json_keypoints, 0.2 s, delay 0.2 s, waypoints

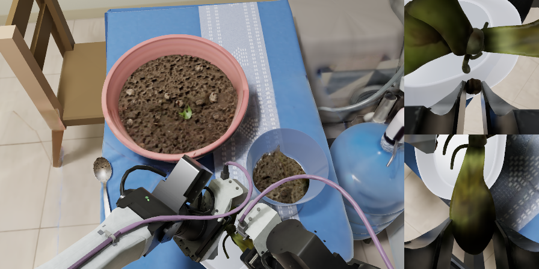R 142 -111 103, 44 41 -80, 68 -73 0, 41. L 175 -11 66, -8 -55 -83, -77 -49 40, 17. Camera 53 -2 824, 44 -2 -90, -8 -100 -2
{"right": {"points": [88.7, -159.9, 198.5, 120.9, -88.2, 102.8, 162.2, -132.9, 102.7]}, "left": {"points": [184.3, 55.6, 165.4, 160.9, -20.0, 73.3, 189.0, -1.9, 58.6]}}

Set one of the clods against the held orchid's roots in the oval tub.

{"right": {"points": [87.7, -161.0, 183.7, 122.8, -92.1, 88.2, 158.6, -131.3, 87.8]}, "left": {"points": [188.6, 53.3, 157.3, 168.7, -17.1, 61.1, 190.6, -2.2, 49.9]}}
